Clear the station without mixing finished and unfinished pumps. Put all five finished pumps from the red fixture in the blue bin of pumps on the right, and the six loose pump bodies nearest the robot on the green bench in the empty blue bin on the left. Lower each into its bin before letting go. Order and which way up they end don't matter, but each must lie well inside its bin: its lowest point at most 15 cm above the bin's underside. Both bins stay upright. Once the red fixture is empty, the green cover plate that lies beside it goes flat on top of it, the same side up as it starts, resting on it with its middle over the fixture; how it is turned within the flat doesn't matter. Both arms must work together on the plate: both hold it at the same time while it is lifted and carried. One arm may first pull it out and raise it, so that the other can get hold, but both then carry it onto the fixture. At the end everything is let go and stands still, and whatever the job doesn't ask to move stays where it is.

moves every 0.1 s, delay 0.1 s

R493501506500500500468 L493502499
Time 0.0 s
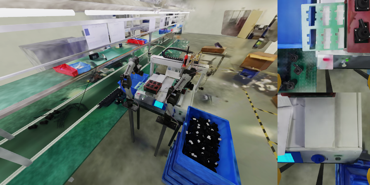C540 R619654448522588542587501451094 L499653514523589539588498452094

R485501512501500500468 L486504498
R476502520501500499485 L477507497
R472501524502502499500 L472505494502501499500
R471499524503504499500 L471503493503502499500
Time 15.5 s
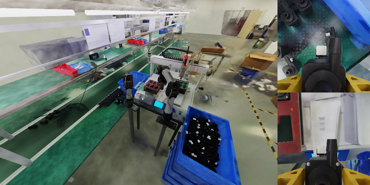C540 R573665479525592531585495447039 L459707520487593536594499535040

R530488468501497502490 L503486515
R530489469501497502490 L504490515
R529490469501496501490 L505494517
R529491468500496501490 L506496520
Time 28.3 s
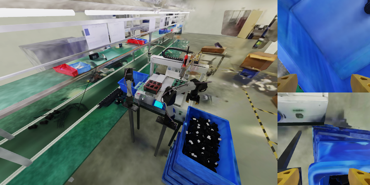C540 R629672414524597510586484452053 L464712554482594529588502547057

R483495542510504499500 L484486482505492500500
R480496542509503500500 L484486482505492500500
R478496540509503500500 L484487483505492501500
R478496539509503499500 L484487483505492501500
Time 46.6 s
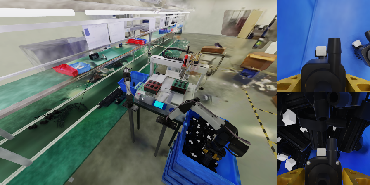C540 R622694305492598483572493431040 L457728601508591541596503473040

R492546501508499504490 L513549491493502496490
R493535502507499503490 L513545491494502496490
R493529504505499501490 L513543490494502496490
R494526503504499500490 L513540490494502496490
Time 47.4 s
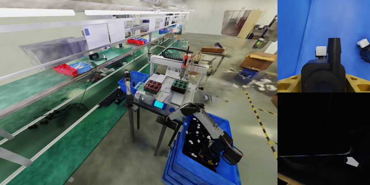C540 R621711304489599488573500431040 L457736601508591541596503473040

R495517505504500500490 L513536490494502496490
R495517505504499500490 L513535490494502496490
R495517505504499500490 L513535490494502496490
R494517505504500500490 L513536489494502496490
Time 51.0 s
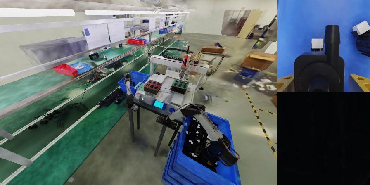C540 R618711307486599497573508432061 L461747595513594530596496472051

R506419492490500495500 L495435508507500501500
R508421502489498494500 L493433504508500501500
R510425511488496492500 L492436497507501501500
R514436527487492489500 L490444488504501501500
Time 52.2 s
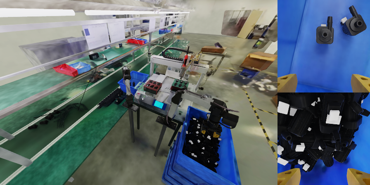C540 R628672336512597479585480452050 L457714584511593534597497477058

R511494544504501491500 L486482483502486502500
R510495544505502492500 L486487481501484501500
R509496544506503492500 L485490482500482501500
R507497545506503493500 L485491482500481502500
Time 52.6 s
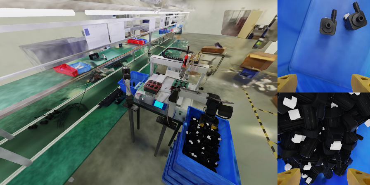C540 R632671348518597482585476454050 L455711580507593536599497487058

R506497546507504494500 L485491483501481502500
R504497546507504494500 L485491483501481502500
R501497546508504495500 L485490483501481502500
R499498546508505496500 L484491483501481502500
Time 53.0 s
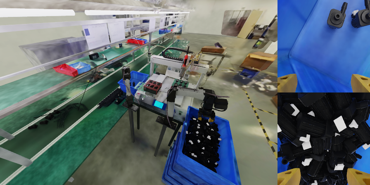C540 R635671362523597488585474454050 L453711575501593536600497504058

R498498546508505496500 L484491482501481502500
R497498546508505497500 L484492482501481502500
R495498546509505497500 L484492482502481503500
R494498545509505498500 L484492483502481503500
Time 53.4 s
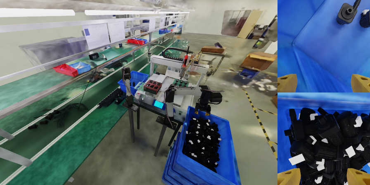C540 R636671378525597494585475454050 L451711570495593536598497521058

R492499545509505498500 L484492482501481503500
R491499545509505499500 L484492482501481502500
R489499544509506499500 L484492482501480502500
R488498543510506500500 L483492482501480503500
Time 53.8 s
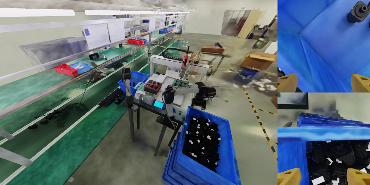C540 R634671395526597502585478453050 L449711564488594533592498539058

R487499543510506500500 L484493482501480503500
R486499543510506500500 L484493481501481503500
R486499543509506501500 L484494481501481503500
R487498542509506500500 L484493481501481503500
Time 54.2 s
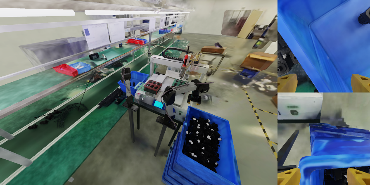C540 R630671410525596509586482452050 L446710559482594531584498554058

R487498541509506500500 L484493481501480503500
R487498540509506500500 L484494480501480503500
R486499540509506500500 L484494479500480503500
R485500540508506500500 L485495478500481503500
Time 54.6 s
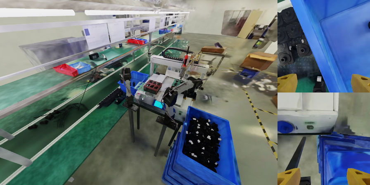C540 R625671424525596516587486452050 L444710555477593528574498568058

R484501539507506501500 L485495477500481503500
R485501538507506501500 L485495477499481503500
R486502538506506501500 L484496477499480503500
R486503537505506500500 L484497477500480503500
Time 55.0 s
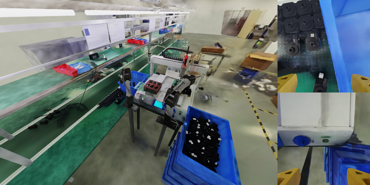C540 R620671437523594523587490452050 L442710550473593524563499578058

R486502537505506500500 L485498476500481503500
R486501536505506500500 L485499475499481503500
R486501537505506499500 L485500474499481504500
R486498538505506499500 L485502474499481504500
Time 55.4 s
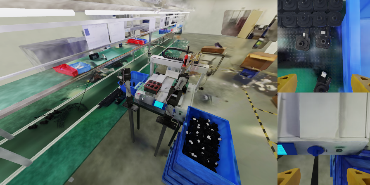C540 R612673452522594527588494453050 L439711544469593517546499589058

R485496538506506498500 L484504473499481503500
R486494539506507497500 L484505473499481503500
R486493539507506497500 L484506472499481503500
R486493539507506497500 L485507472499481504500
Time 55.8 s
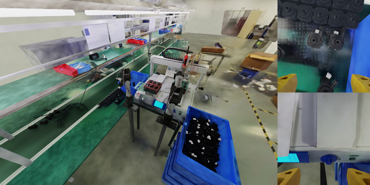C540 R605675462521593529588495453050 L437714538467594512532500595058

R485493539507506497500 L485507473500481504500
R485493540507506497500 L484507474500482504500
R485493540507506497500 L484507475501482504500
R485493541507505498500 L484507475500482504500
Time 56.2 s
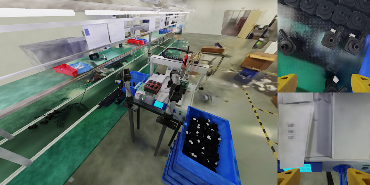C540 R597676476523592532588495452050 L434719530465594504513501599058

R484492541507505498500 L485507475500482504500
R484492541507505498500 L484508475500482504500
R483493541508504497500 L485508474500482504500
R484493542508504497500 L485508474500482504500
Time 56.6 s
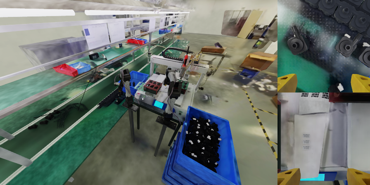C540 R591677487523591535588496452050 L431722524465594498498502600058

R484494541507504497500 L485509474499482504500
R483494542507504498500 L485509475499482505500
R483494542507504498500 L486510475499482505500
R482497541507504498500 L487514475498484504500
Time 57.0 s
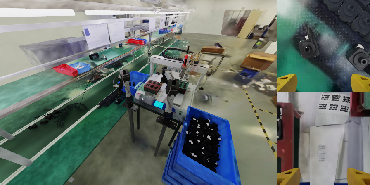C540 R583678502524589539588498452050 L428726517465593492479501598058

R482501540506504498500 L488518476498485503500
R484503536506504498500 L489519477497487503500
R490501527505504498500 L492517480496491502500
R493500522505504498500 L495518484495494502500
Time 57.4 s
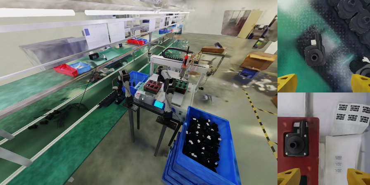C540 R576681512524588541588498452050 L425729513465593490467498594058

R494499521505504498500 L496518487495496502500
R493500520504503498500 L496519487494497501500
R494502518504503498500 L497517486494497501500
R495501515503503498500 L496515487495498501500
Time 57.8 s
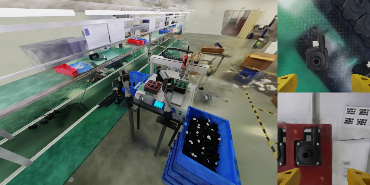C540 R573683517525588541587498451050 L425733512465593489464498593058

R497499514504503498500 L497513488495498501500
R498497513504503498500 L497513488494498501500
R498498511503502499500 L497513488494498501500
R497498512503502499500 L497513488495498501500
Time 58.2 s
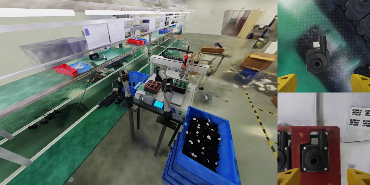C540 R572685520525587542587498451050 L425735511466593488463498593058

R497499511503502499500 L497512488495498502500
R498498508503502498500 L497510488495499501500
R499497506502502498500 L497509488494499501500
R501495505503502498500 L497508489494499501500
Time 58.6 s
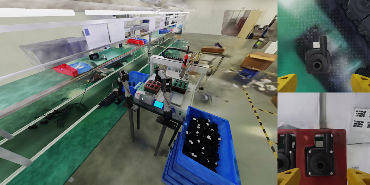C540 R570686522525587542587499451050 L425736511466593488462498592058

R502495505503502499500 L497507489494499501500
R502496504502503499500 L497507490495499502500
R502496504502503498500 L497504491496499502500
R502496504502502498500 L498503493497500501500
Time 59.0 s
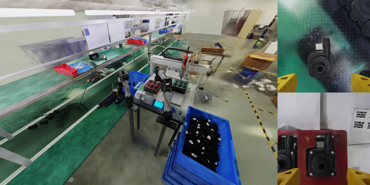C540 R571685522526586543587499450050 L424738509465592485462500592058

R501498502 L499501496
L500501498
hold
hold
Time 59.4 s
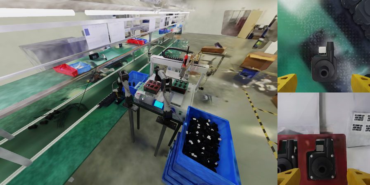C540 R571685523528586544586498449050 L424738508464592484461501592058

hold
hold
R499508500501499500500 L501511501500498500500
R498513501 L502520501500497500500
R498515498 L503521500500496500500
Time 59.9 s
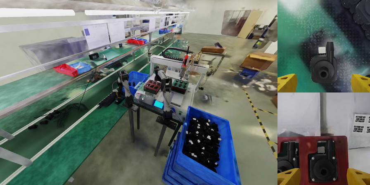C540 R571686524528585544586499449050 L424740509464592483461501592058

R499512496 L503518500
R500510497 L502514503
R501509495 L502513502
R501504495 L502511501
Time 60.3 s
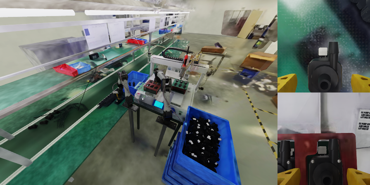C540 R570693524528586543586498449050 L424747508465592482458502591058

R501501495 L501509501
R501500495 L501508502
R500502495 L501508502
R500504494 L502509502
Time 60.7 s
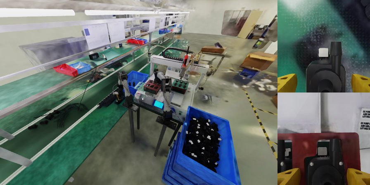C540 R570694525528585545586498449050 L424750508465592482458502591058

R500505494 L502507502
R500505494 L502504502
R500505494 L501501503
R500505493 L501500503
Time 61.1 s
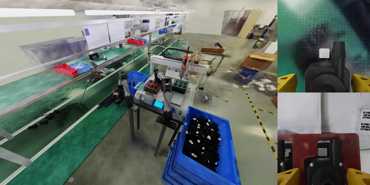C540 R570694525528585545586499449050 L424752508465592482458502591058

R500505493 L501500503
R500505494 L501500503
R500505494 L501500502
R500504496 L501500502
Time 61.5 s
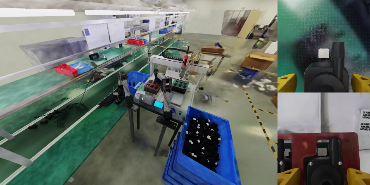C540 R570694524528584546586499449050 L424752508465592482457502590058

R500505497 L501499502
R499504498
R499504498
R499503499
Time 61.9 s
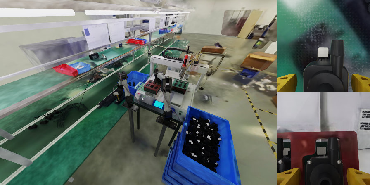C540 R571694524528584546586499449050 L424752508465592482457501590058

R499504499499499500479 L500499501500501500469
R499503499500499500479 L500500501500501500469
R500503499499500500489 L500500501500501500485
R500504498499500500490 L499500500500500500488
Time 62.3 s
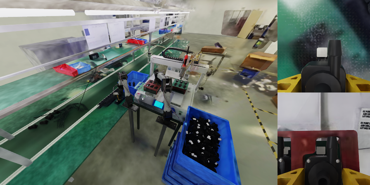C540 R570694524528584546586500450040 L424752508465592482457501591039

R500503500499500500490 L499500500500500500488
R500504500 L500500500500500500488
R500493502 L499489500
R500482504 L500479500
R500465506 L498460502
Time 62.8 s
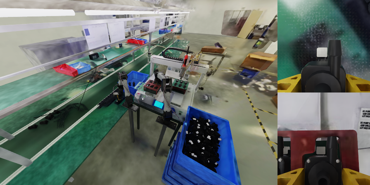C540 R570694523528585545586499450040 L425752507466592481457503590040

R499449507 L495442509504500502490
R499437504505500501490 L492432516507500503490
R499432502507500501490 L490430518508500504490
R499451504507501501490 L492451515507500503490
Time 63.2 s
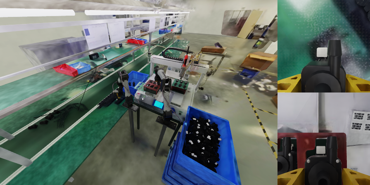C540 R571682523528587541587496450040 L426738505467592477457507590040

R499472506507501500490 L493471512506500503490
R498487510507501500490 L495485508504501502490
R498491509506501500490 L497488505503501501490
R499490509506501500490 L497488505503501501490
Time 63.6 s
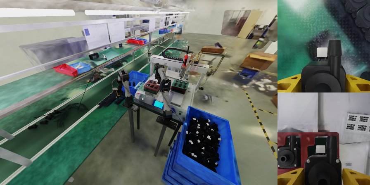C540 R571676521528587540587495451040 L425731508466592480457504590040

R499490509506501500490 L496488505503500502490
R500489508506501500490 L496489506504500502490
R500490505505501500490 L496491506503500501490
R501492503504501500490 L498495503
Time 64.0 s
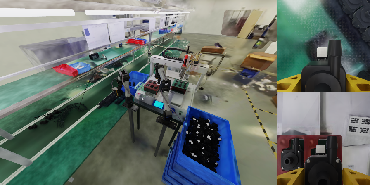C540 R570675523527586543587498450040 L424728509465592482458501591040

R501494501 L499498501
R502495499
R502496497
R501496498
